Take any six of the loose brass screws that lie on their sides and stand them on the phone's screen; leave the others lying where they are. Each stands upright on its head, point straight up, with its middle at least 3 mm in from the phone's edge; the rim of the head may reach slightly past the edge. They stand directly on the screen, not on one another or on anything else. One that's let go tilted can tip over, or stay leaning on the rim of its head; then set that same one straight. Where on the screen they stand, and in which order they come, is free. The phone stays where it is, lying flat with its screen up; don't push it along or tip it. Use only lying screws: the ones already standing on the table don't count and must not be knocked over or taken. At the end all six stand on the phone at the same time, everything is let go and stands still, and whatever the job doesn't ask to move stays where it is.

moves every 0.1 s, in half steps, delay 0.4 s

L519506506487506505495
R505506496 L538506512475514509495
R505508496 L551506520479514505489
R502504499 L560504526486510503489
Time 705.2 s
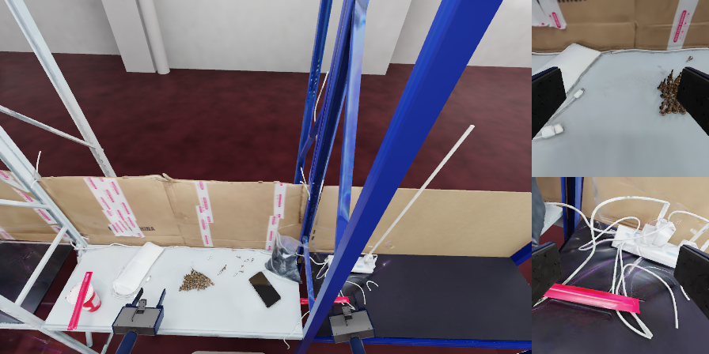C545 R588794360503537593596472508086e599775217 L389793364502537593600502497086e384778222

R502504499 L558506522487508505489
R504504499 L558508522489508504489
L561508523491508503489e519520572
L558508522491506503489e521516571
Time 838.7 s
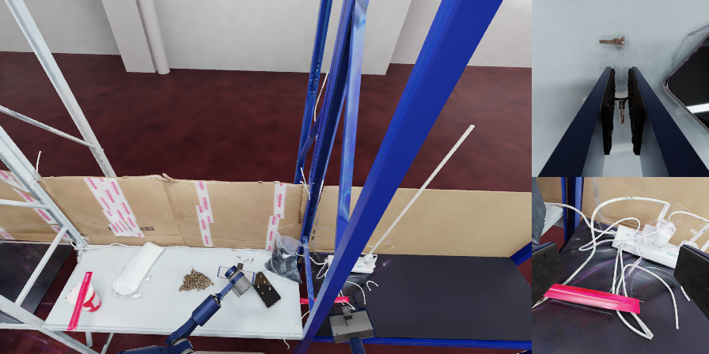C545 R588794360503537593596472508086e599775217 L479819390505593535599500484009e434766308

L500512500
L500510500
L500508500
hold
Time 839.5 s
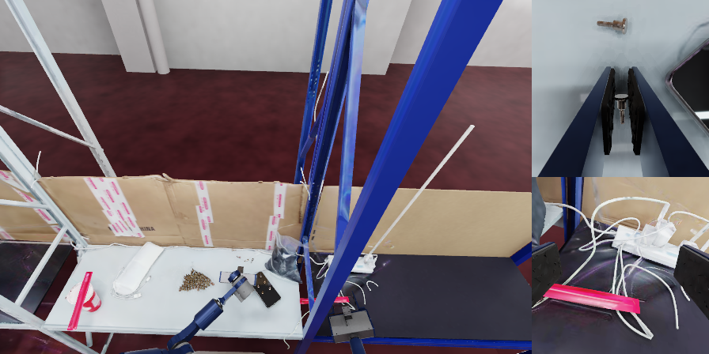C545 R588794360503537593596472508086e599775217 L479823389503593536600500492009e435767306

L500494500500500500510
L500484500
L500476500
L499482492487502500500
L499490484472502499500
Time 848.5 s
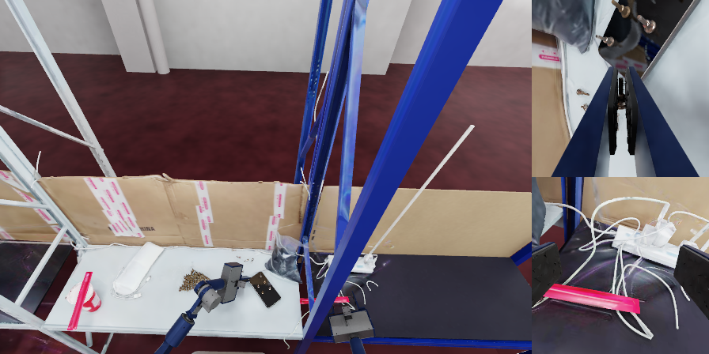C545 R588794360503537593596472508086e599775217 L487812386552573545481561423004e415783293

L510500505494478470500e510506461
L508500506494478470500
L510498505496480470500
L510502503495480468500
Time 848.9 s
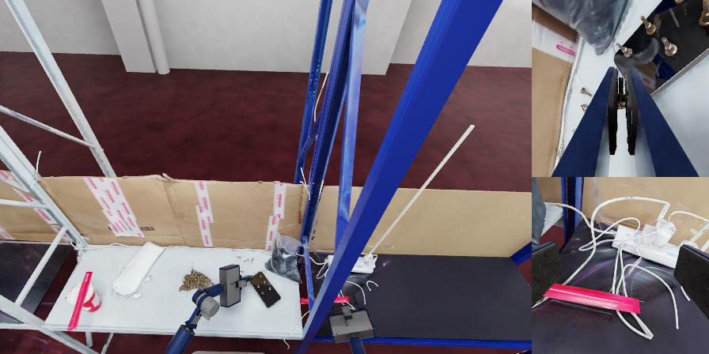C545 R588794360503537593596472508086e599775217 L490811388558561553509560421004e419785282

L509502501495482468500
L508502504495482468500
L506502504494482466500
L507502502494484466500
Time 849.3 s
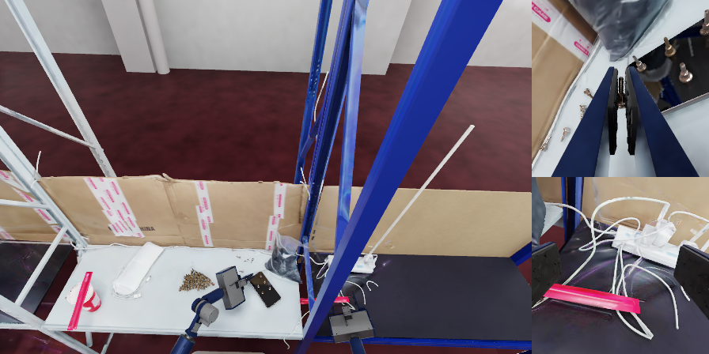C545 R588794360503537593596472508086e599775217 L492810389562549561535552423004e422785274

L507504502494486466500
L505504502496486465500
L501506504496486465500
L501508502496488463500
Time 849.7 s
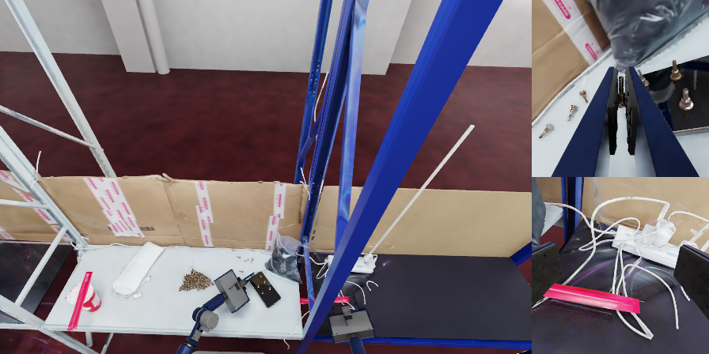C545 R588794360503537593596472508086e599775217 L494810390564535568557537427004e424785268

L503508501496490463500
L502512499494492464500
L498504501497496480500
L496500501
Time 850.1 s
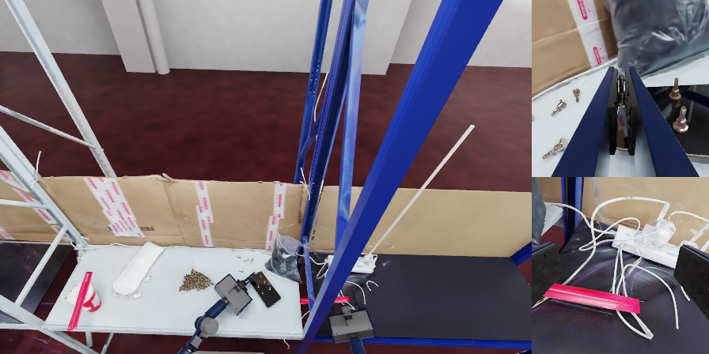C545 R588794360503537593596472508086e599775217 L495812390564520574572517433004e419787267

hold
hold
hold
hold
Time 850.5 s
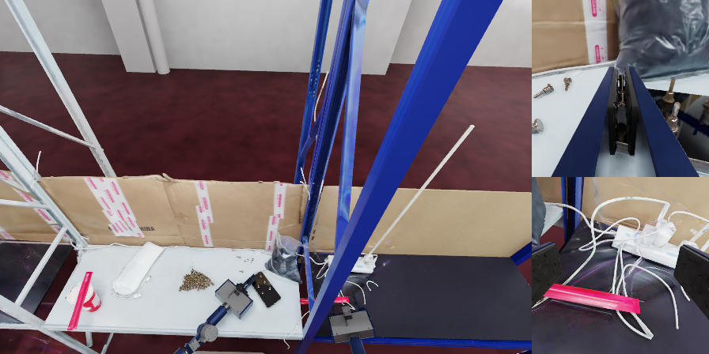C545 R588794360503537593596472508086e599775217 L495815390564511576577500436004e408790271

L502506499
L502512499
L502512499
L501510497
L501510497
L502510499
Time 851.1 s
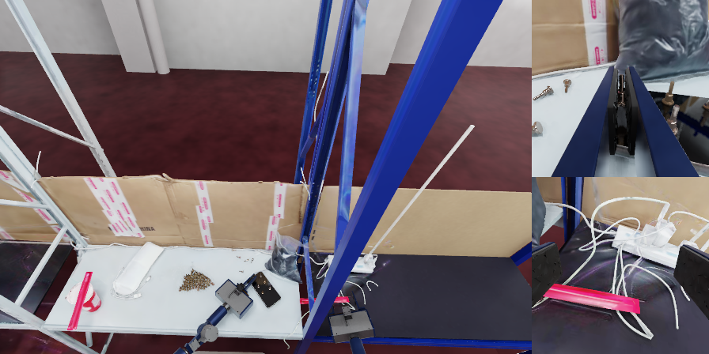C545 R588794360503537593596472508086e599775217 L496815390564510576577500436004e407790272

L500508500
hold
hold
hold
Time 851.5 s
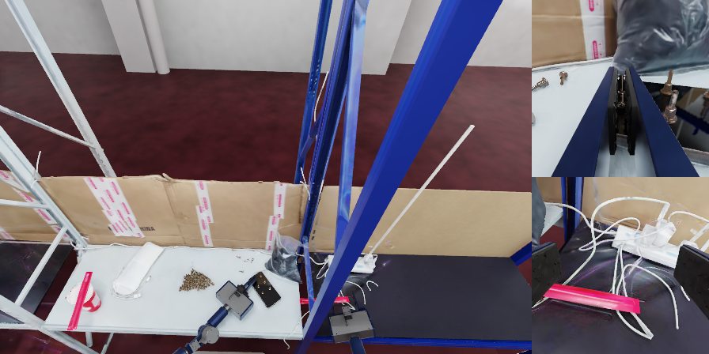C545 R588794360503537593596472508086e599775217 L496817390564510576577500436004e406790274

hold
L502500499500500500514
L502500499500498500512
hold
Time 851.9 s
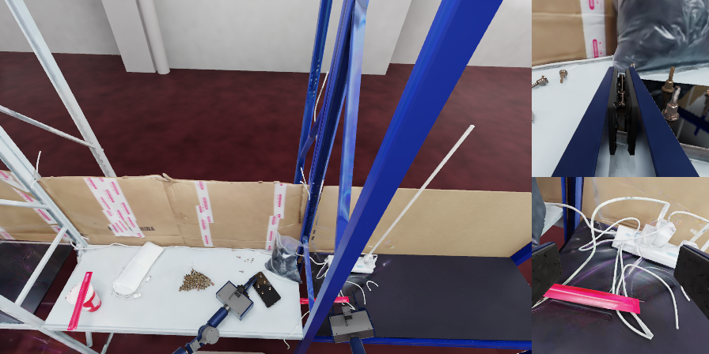C545 R588794360503537593596472508086e599775217 L496818390564510577577500436004e405790275

hold
hold
hold
L487484486
